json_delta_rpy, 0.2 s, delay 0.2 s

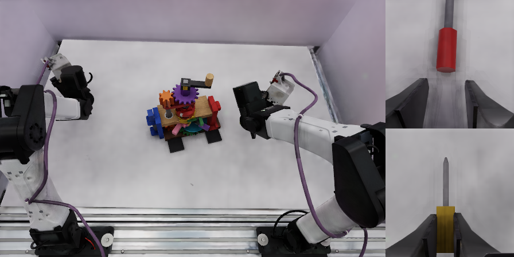R 388 -253 65, 64 -52 -57, -63 -78 0, 12. L 509 436 34, 68 65 -33, 69 -72 0, 29. Camera -2 3 704, 46 -3 -89, 0 -100 3

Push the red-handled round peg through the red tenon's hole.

{"right": {"position": {"x": -7.0, "y": 2.8, "z": 4.1}, "rotation": {"roll": -0.6, "pitch": 1.1, "yaw": 0.4}, "grip": 0.00}}
